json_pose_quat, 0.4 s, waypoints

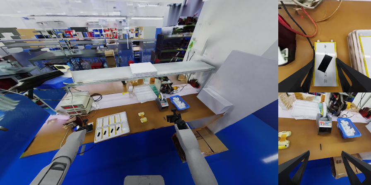R 601 -285 222, 79 -7 -60, 4 -99 16, 89. L 576 648 22, 59 19 -79, 28 -96 -2, 59. Base. Camera 156 60 950, 74 -1 -67, -1 -100 0
{"right": {"position": [0.601, -0.285, 0.222], "rotation": [0.065, 0.894, 0.053, 0.440], "gripper": 0.089}, "left": {"position": [0.576, 0.648, 0.022], "rotation": [0.055, -0.936, -0.129, -0.322], "gripper": 0.059}, "base": [0.000, 0.000, 0.000]}

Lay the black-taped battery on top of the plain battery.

{"right": {"rotation": [0.065, 0.894, 0.053, 0.441], "gripper": 0.090}, "left": {"position": [0.577, 0.647, 0.020], "gripper": 0.051}}
